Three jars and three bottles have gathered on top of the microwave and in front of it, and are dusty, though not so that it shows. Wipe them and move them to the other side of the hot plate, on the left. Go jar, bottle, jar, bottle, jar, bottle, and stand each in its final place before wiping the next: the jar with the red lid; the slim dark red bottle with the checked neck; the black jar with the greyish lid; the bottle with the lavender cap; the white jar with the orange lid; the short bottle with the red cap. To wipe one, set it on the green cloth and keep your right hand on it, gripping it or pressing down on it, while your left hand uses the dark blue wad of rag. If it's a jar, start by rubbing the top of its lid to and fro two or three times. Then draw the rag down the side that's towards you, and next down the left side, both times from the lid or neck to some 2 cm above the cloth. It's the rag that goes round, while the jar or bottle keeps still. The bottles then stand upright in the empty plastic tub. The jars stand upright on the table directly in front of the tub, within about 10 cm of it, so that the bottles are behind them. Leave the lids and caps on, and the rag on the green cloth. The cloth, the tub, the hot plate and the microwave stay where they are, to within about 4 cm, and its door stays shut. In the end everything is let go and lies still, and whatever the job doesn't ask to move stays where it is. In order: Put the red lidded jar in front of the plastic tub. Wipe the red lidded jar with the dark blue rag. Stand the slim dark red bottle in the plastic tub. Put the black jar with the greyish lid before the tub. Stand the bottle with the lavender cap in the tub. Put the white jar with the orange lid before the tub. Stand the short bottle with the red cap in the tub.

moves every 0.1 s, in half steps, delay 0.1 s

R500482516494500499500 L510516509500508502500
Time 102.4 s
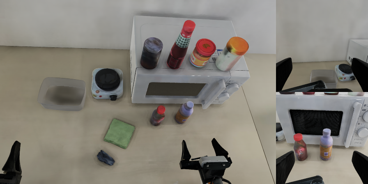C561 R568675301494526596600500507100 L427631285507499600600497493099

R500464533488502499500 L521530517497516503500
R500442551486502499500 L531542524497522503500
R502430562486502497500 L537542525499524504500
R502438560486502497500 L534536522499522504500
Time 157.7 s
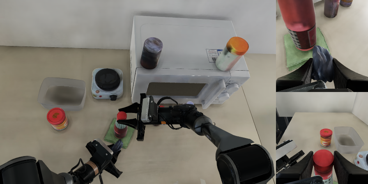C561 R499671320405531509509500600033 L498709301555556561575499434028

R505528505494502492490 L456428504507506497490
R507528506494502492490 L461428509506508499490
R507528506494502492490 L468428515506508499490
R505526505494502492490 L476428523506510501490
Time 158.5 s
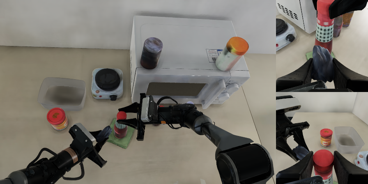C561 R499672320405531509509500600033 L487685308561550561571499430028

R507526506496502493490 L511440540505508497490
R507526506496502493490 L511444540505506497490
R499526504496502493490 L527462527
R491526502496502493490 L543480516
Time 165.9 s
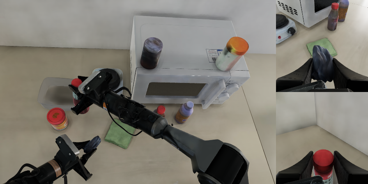C561 R462650340422527556559503581033 L478687298564549559569499427028

R436480553507508497490
R430478553507506497490
R427476549506502499490
R424476542506500499490
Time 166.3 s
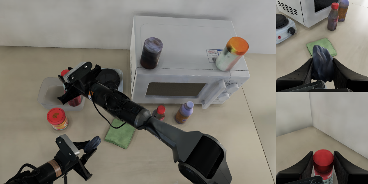C561 R452650348425529560563503578033 L478687298564549559569499427028

R420474533506496499490
R420472524506494499490
R445474514508494500490
R453476507508494502490
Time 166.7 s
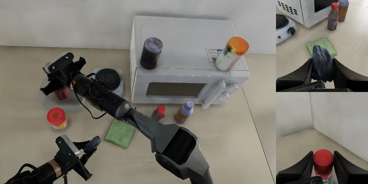C561 R439650354425530559562504578033 L478687298564549559569499427028

R457478506508496502490
R457478508510496502490
R464476506510496502490
R472476504510496502490
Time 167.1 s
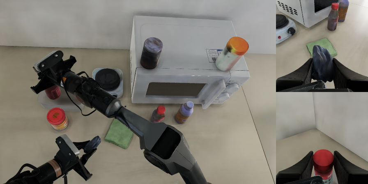C561 R431652355423530557560504580033 L478687298564549559569499427028

R479476503510498502490
R483474502510498502490
R485472503512498503490
R485472501512498503490
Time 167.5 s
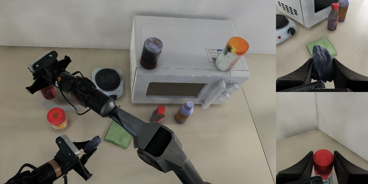C561 R427653356422530555559504581033 L478687298564549559569499427028

R485472503512498503490
R487472501512498503490
R494468501510498502490
R500466500510500502490
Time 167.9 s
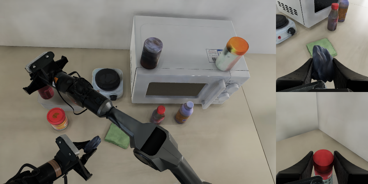C561 R425655356422529555558504581033 L478687298564549559569499427028

R502464500510500502490
R504462501509500504490
R504464501509500504490
R504468501509500504490
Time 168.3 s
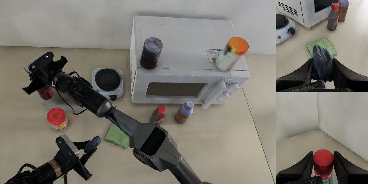C561 R424655356421529555558504581033 L478687298564549559569499427028

R504468501509500504490
R502472500507500504490
R502482500
R500494500
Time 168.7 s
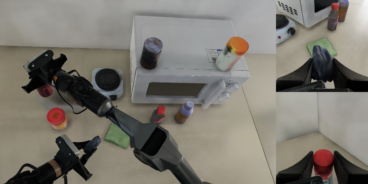C561 R424651356421526555558502582033 L478687298564549559569499427028

hold
R500504502
R500504500
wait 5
R500522502
R497542503
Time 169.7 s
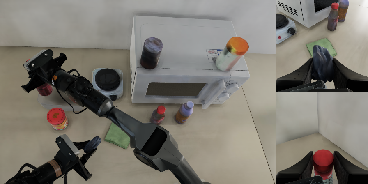C561 R424650356421525556558502582033 L478687298564549559569499427028

R495566503499500498490
R495576505
R495560503
R495558503
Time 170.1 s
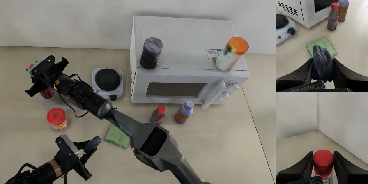C561 R424659356421526556558500582033 L478687298564549559569499427028

R495554503
R495550503
R496540501
R496538501496500499490
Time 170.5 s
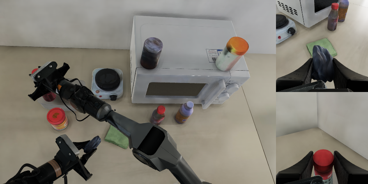C561 R424666357421526556558500582033 L478687298564549559569499427028

R496534499
R496532499
R496530499
R498530500496500499490
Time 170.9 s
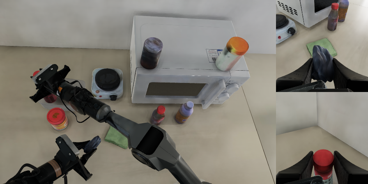C561 R424669357421526556558500581033 L478687298564549559569499427028

R498532500495500497490
R499532498495500495490
R499530498495500497490
R499526498
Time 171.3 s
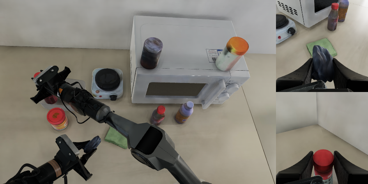C561 R424672357422527556558501581033 L478687298564549559569499427028

R499522498
R499520498
R499518498
R499518498
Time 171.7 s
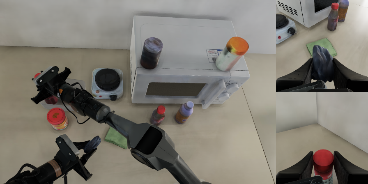C561 R424673357422528556558501581033 L478687298564549559569499427028

R499516498
R499514498
R498510500
R500510500
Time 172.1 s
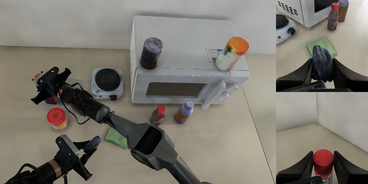C561 R424673357422528556558501581033 L478687298564549559569499427028

R500508500
R500508500
R500508500
R500508500
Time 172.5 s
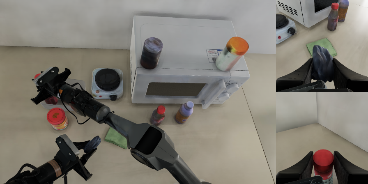C561 R424673357422528556558501581033 L478687298564549559569499427028

R500508500
R500506500
R500506500
R500506500
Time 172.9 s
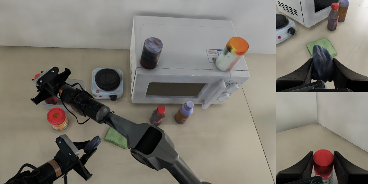C561 R424673357422528556558501581033 L478687298564549559569499427028

R500506500
R500506500
R500506500
R500506500
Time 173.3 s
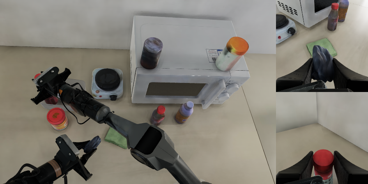C561 R424673357422528556558502581033 L478687298564549559569499427028

R500504500
R500504500
R500504498
R500504498
R500504500500500498518
R500504498500500498518
R500504498500500498515
R502514499
